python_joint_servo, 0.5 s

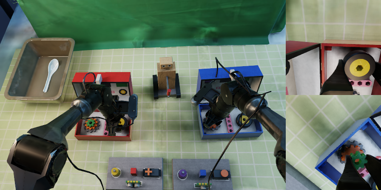R joints 20 108 -74 4 53 -32, 356 -159 50, 9 8 -99, 76 -65 1, 33. L joints -17 108 -70 -9 53 78, 337 175 36, 1 -12 -99, -100 -1 -1, 54. Camera -2 5 851, 49 10 -87, 5 -100 -8
right.servo_j([0.356, 1.890, -1.286, 0.066, 0.920, -0.555])
right.gripper.move(0.033)
left.servo_j([-0.288, 1.886, -1.217, -0.150, 0.933, 1.370])
left.gripper.move(0.054)

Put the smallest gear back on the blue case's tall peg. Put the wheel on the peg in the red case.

right.servo_j([0.355, 1.910, -1.278, 0.073, 0.920, -0.560])
right.gripper.move(0.000)
left.servo_j([-0.288, 1.888, -1.216, -0.150, 0.930, 1.372])
left.gripper.move(0.012)
